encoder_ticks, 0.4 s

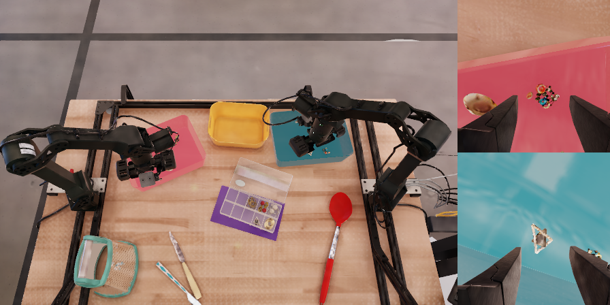R joints -43 97 56 -50 -1 18, 183 -265 45, -3 0 -100, 48 -88 -1, 35. L joints 27 86 40 -44 -1 102, 100 269 32, 1 -1 -100, -25 97 -1, 39. Camera -294 14 1052, 41 0 -91, 0 -100 0
1555,3155,2680,1480,2038,2248,35,2356,3024,2504,1542,2041,3214,39

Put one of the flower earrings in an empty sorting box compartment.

1555,3155,2680,1480,2038,2248,34,2359,3056,2476,1601,2041,3217,22
